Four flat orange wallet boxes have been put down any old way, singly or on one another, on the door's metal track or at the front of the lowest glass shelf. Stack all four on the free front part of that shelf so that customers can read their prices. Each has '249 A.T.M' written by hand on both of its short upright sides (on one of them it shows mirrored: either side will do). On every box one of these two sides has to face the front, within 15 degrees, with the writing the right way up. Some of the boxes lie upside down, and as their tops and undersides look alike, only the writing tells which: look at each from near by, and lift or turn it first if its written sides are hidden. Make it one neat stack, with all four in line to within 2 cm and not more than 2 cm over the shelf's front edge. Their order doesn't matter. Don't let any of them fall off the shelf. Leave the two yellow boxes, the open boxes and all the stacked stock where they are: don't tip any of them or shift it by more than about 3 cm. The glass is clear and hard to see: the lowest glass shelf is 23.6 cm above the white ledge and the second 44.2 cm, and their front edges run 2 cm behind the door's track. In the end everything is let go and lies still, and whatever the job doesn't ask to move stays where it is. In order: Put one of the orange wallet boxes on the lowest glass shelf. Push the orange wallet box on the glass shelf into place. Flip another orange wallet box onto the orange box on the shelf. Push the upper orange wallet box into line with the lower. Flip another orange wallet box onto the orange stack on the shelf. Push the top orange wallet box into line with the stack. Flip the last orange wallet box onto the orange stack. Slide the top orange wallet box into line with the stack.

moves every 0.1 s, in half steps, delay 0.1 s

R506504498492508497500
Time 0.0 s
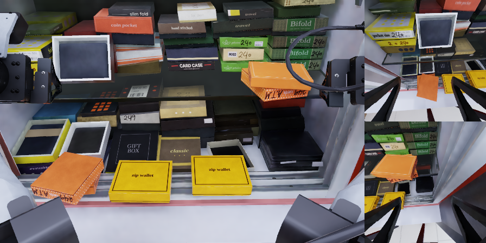C531 R572551353503556583600501496098 L436550357504555583600499496098

R514508495483516493500
R508504495481516486500
R504498498480514480500
R498492500482512475500
R498490502484512471500
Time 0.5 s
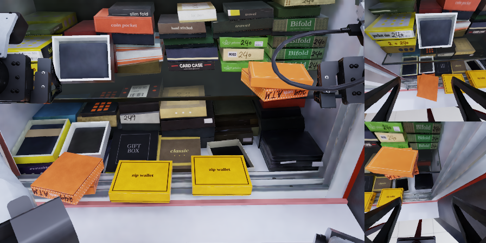C531 R569552354507564577600492498098 L436550357504555583600499496098

R499490506483512467492
R501490508485510461492
R499486510490510453491
R495484512493508444495
R487478515500506432492
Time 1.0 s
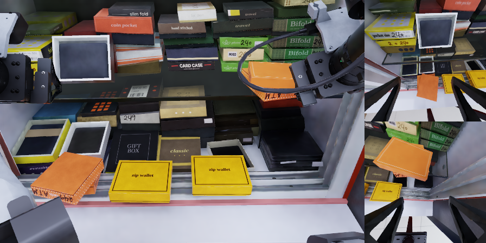C531 R560552358514568572595470510087 L436550357504555583600499496098

R486472519505504421494
R472472520512498403491
R460470521519492390493
R448468520522484386495
R444468521527480387500
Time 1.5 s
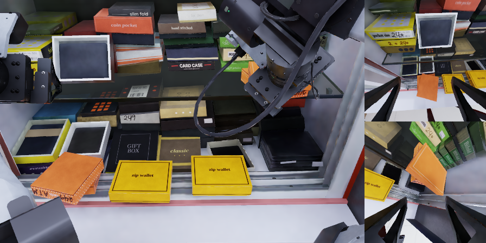C531 R544553364536554576560424525075 L436550357504555583600499496098

R456478522522482404500
R466488523515482418500
R494494519509492443500
R507494511505496465500
R512490505504498480500
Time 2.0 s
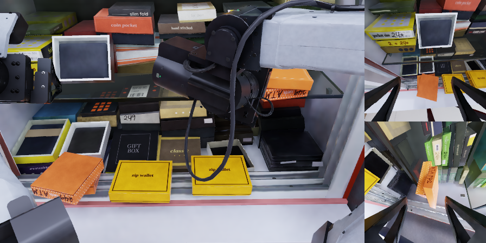C531 R535555368545532583521406525074 L436550357504555583600499496098

R512488503505500486500
R512484499505500488500
R514482499505502490500
R516484497505502490500
R516484497505502490500
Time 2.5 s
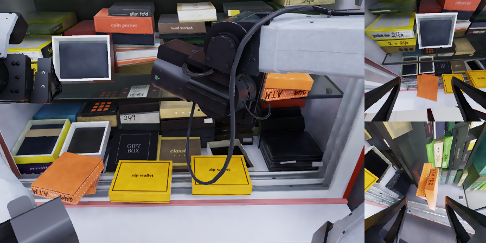C531 R535555368545531584518405526074 L436550357504555583600499496098

R512486499505502492500
R510490497501502492500
R508496497499502494500
R504498500
R500500500
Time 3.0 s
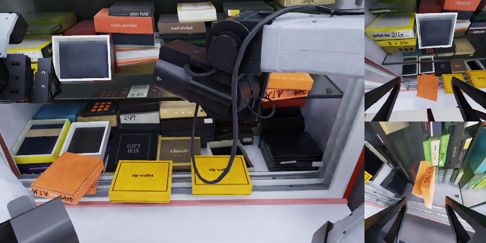C531 R537554368547528584514404524074 L436550357504555583600499496098

hold
hold
hold
R496498502
hold
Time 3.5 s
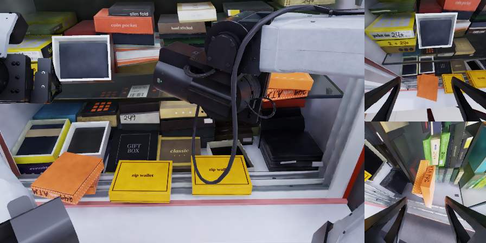C531 R537554368547528584514404524074 L436550357504555583600499496098

hold
hold
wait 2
R495504508498496504500
R489506517497492508500
R492508521497492508500
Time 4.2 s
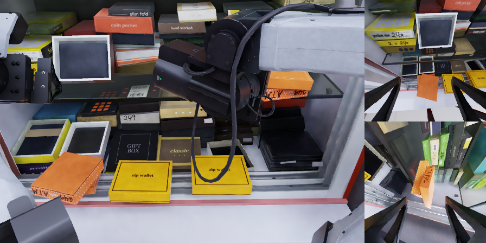C531 R537553369547528584515404523074 L436550357504555583600499496098

R496510520497492506500
R496512522496492502500
R496514522496492502500
R496514522496492502500
R496512520498492502500
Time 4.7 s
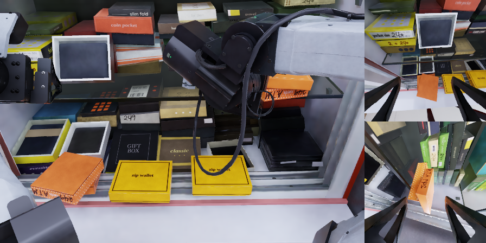C531 R538553373546529584516404524074 L436550357504555583600499496098

R496510520498492502500
R496510520498492504500
R498510520498492504500
R498510518498492504500
R499512514498494502500
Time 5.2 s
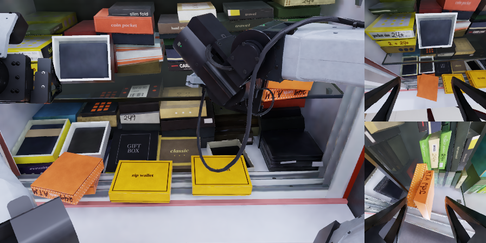C531 R540554377546528584515404524074 L436550357504555583600499496098

R501514510498496502500
R501512506498498500460
R502508504500500498460
R498506502500498500460
R498506502500498500477
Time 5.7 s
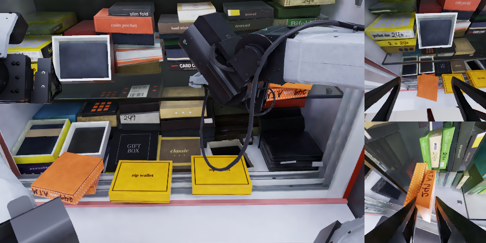C531 R541554378547528583514404524029 L436550357504555583600499496098

R496508502500498500485
R498512500498498500487
R496514500498496500487
R496514500498496500488
R502500496494496497490
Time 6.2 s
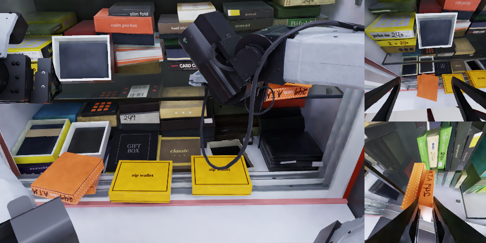C531 R541554378548526584514403522025 L436550357504555583600499496098

R503486492490496495490
R503458494490496495490
R502434496492498499490
R496436500498498502490
R494442502504500506490
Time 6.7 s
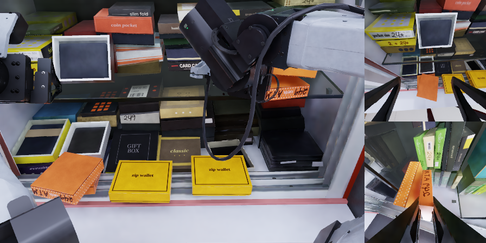C531 R541546378547529583512404526023 L436550357504555583600499496098

R498464500504500506490
R498474500504500504490
R498482500504500504490
R498482502506500503490
R498480502506502503490
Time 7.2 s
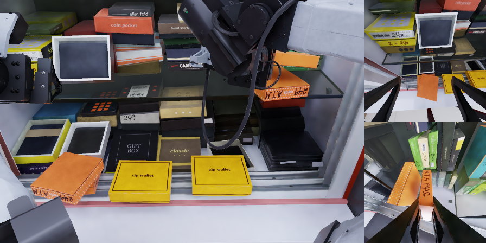C531 R541544378547529583512404527023 L436550357504555583600499496098

R498480502506502503490
R498480502506502503490
R500486500506502503490
R502492500
R500494500
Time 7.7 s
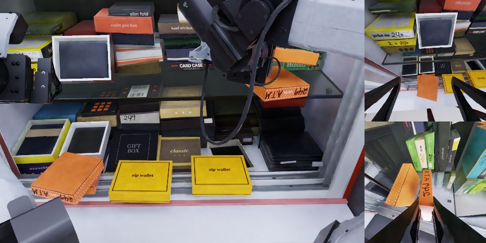C531 R541543378546529584514404526023 L436550357504555583600499496098

R502494500
R502494500
R502496500
hold
hold
hold
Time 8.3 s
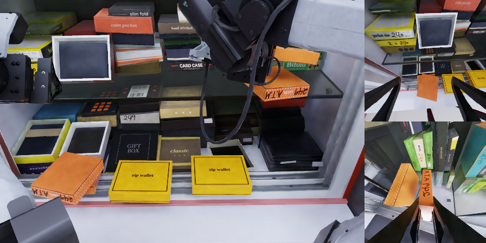C531 R541542378547528584514404524023 L436550357504555583600499496098

hold
hold
R473478494500480504490
R445456489502462506490
R400442478509426515490
R363438471514398525490
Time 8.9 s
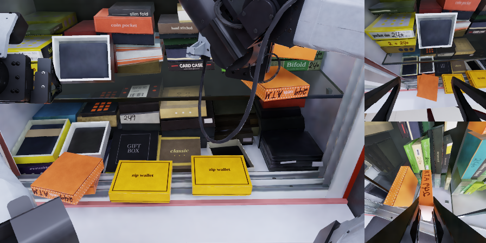C531 R536537377536527590514404523023 L436550357504555583600499496098

R353456466518382529490
R347478467520374526490
R340498463525370514490
R336502456533366505490
R353500452542372498490
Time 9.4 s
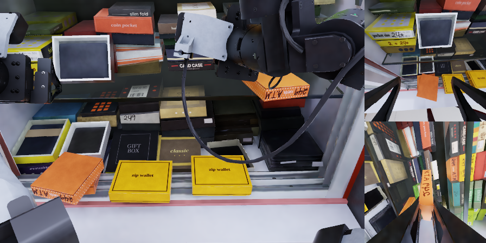C531 R515537371470519593513404524023 L436550357504555583600499496098

R365494447550374496490
R379496450556378497490
R387498449560380497490
R392514459554386499490
R398526462548390500490
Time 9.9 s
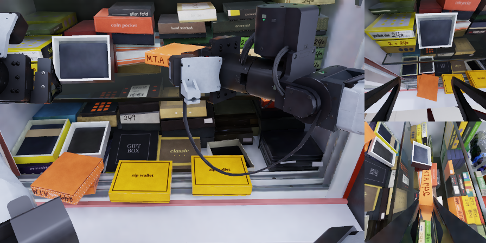C531 R498546371423508563498401510023 L436550357504555583600499496098

R422530482534416503490
R446530501524440504490
R472530500516464505490
R488534497512478503490
R495534486508484501490
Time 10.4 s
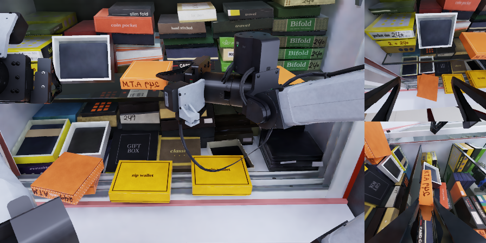C531 R488557377408506540496400504023 L436550357504555583600499496098

R495538482504486500490
R497528484502486498490
R497520484502488498490
R497514486502490498490
R499514488504490500490
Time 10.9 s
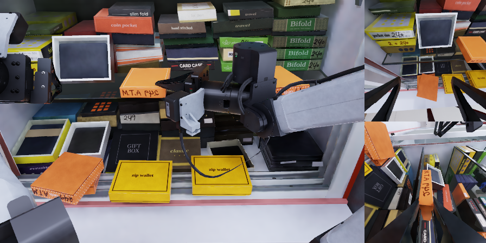C531 R488560376407506537496400504023 L436550357504555583600499496098

R499512488504490498540
R499512488502490498540
R499514492500494498531
R499518494496496496507
R502520478492502497500
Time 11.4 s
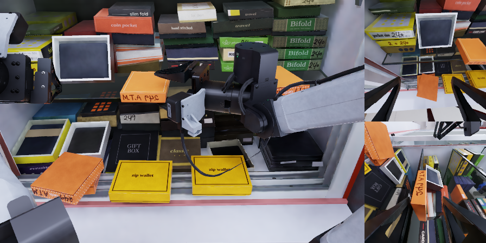C531 R488560375407504536496400501066 L436550357504555583600499496098

R503516462488506499500
R506508451482518504500
R508494453477530510500
R506484479458552530500 L504518496497506492500
R507482509440572545500 L507534489495510486500
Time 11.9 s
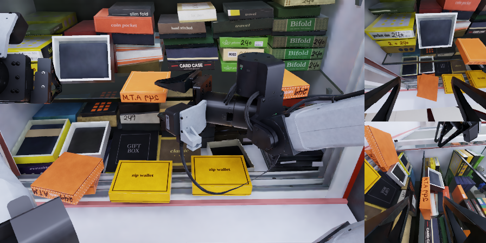C531 R488561366410504543500400508067 L436550356504555583600499495098

R502484528429580558500 L489560483494502472500
R507478536425586568500 L476576480495496460500
R517476531430588580500 L456588478498488454493
R522474526433588588500 L446590480502488454493
R530464518442590599500 L448586484508490449492
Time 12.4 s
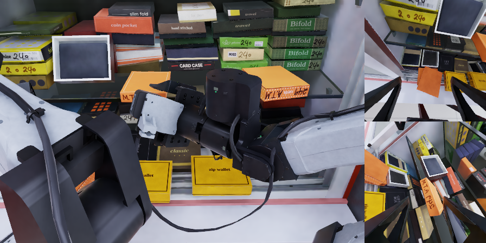C531 R483564365433506574538417541067 L425567352505560580597477512092

R533452511449592609500 L449578490512492447495
R532454501458590618496 L460560501515492439494
R534462495464588621500 L465542511518490432500
R529474490474582619500 L471530516516488430495
R525480486482576614500 L471524516514486429500
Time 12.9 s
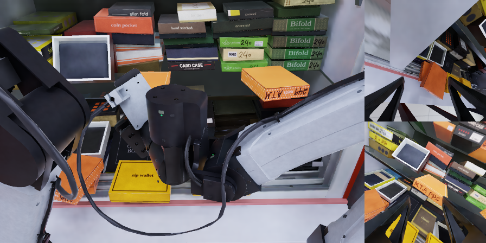C531 R482562364473502596590465526063 L413583350522554581576438520083

R516482497490560593500 L492542501504490429495
R506486505494546575500 L507560485496494428500
R498484526498522546500 L541566460494498428500
R487484539500504524500 L570568444494502430500
R490484545501498512500 L590548444501502436500
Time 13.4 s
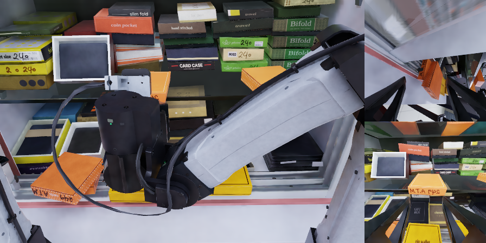C531 R481562366497500600600500503063 L412598346539543582541413526079

R490484547501498508500 L595524458507504443500
R485486539501496508500 L581502481508504457500
R485486537501496506500 L564488501507504467500
R491494533500498502500 L541480507506502477500
R494498529500500498500 L526478504504500482500
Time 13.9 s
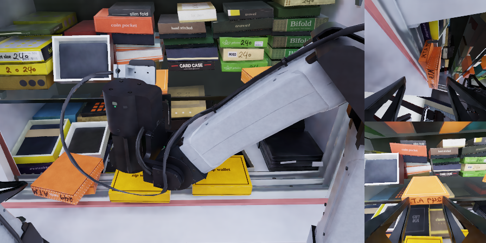C531 R482561375498500600600502502063 L424604342547532582520405525079

R493500517 L516478503505500486500
R493494509 L514478503503500486500
R492490505 L514478503503500486500
R492488503 L514478503503500486500
R492488503 L514478503503500486500
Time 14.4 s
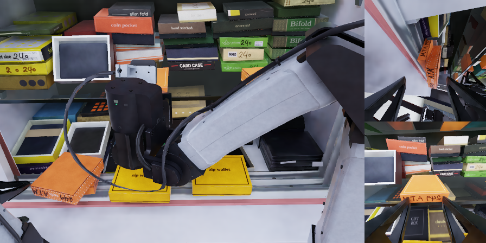C531 R482563377498501600600501502063 L425604342547531582520405525079

R492488503 L512480503503498488500
R494490502 L508486503503498490500
R496496500 L504490504501498494500
L500494502
hold
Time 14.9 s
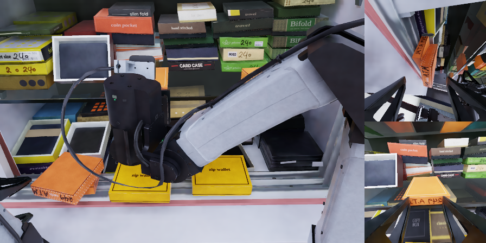C531 R481561377498500600600502502063 L426602342549527583514404524079

hold
hold
hold
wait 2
R520510478495506510500 L493504507492494503500
R540522456492512521500 L487506515486490503500
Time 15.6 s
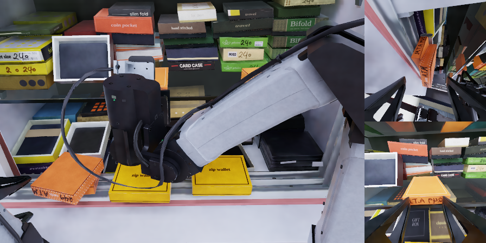C531 R481562377498501600600502502063 L426601342548528583514404524079

R584524447488516549500 L490506521482490505500
R622520444488522571500 L492508523482490505500
R659512457492530595506 L494510525484490505500
R676512465497536609506 L492510527486490505500
R686520468502538620508 L493510533492492503504
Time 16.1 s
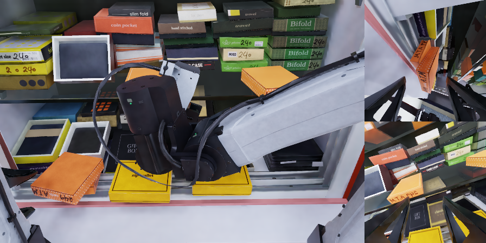C531 R500561368505508600589544492068 L427601346545539581519408534079

R690524470507542628500 L493510537498492502500
R681518475509542636505 L495510535502494500500
R667514478514540637500 L497510532504494502500
R641512488516534619500 L496508524504496502500
R612512497514528599500 L500506518502498504500
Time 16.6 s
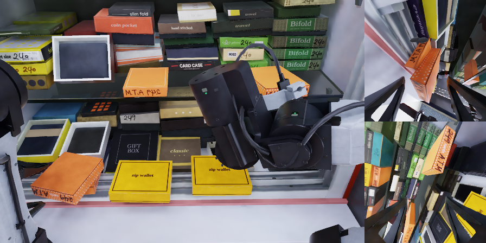C531 R534558365521512597520597484075 L430602351546540579519408535082

R573518508509520557500 L497506510502500504460
R541522515502512526500 L496510504500502504460
R517524511499504506500 L492510505500500504460
R506518505 L492510505500500504469
R502512500 L492508503500500504475
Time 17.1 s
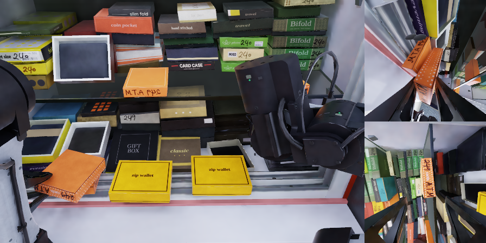C531 R544558367527514595494599488075 L431602352546539579518408535036

R504512498 L492512501500502504476
R506514498 L492512501499502506477
R506512498 L492514501499502506478
R506510498 L502484496496502498490
R504504498 L513454493493502491490
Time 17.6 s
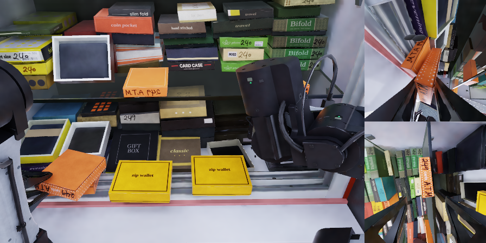C531 R544560367527514595494599487075 L431602353547538580517408535034

L511424493495502492490
L508404495
L498420498498502502480
L492436503502500506482
L496460502502500502483
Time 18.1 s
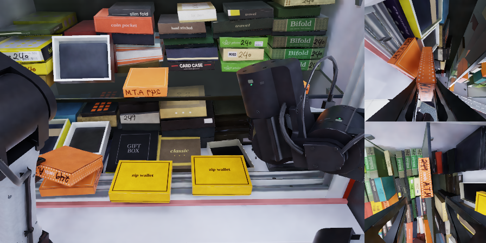C531 R545560367527514595494599487075 L430590352546541579521409536029

L500474502502500500484
L502480502502498498484
L502480502
L500480502
L500482502
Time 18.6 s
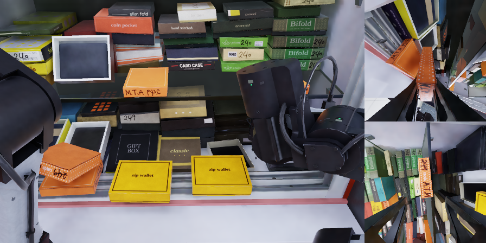C531 R545560367527514595494599487075 L430589352546542578522409536029

L500484502
L500488502
L498490502
L498494502
L496496502
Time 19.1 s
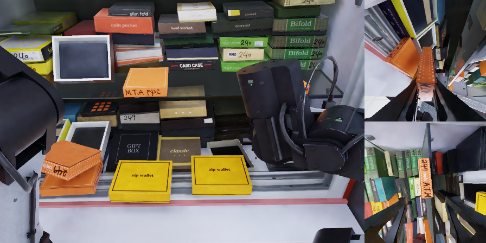C531 R545560367527514595494599487075 L431587352546542578521409536029

L498498502
L498498502
hold
hold
hold
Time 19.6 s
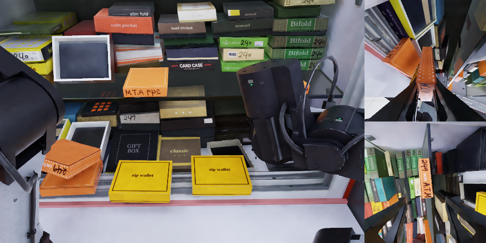C531 R545560367527514595494599487075 L431587352546541579520409535029

hold
hold
L503490494486494495490
L507480487473486488490
L509468485466480497490
L513464485462478507490
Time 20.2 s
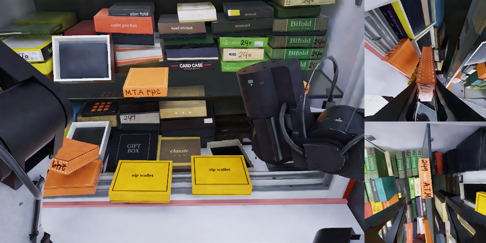C531 R545560367527514595494599487075 L430583352542545579518411541028

L531464483468484523490
L539464481475490536490
L560464473491516565490
L573460466508540592490
L573464464525564608490
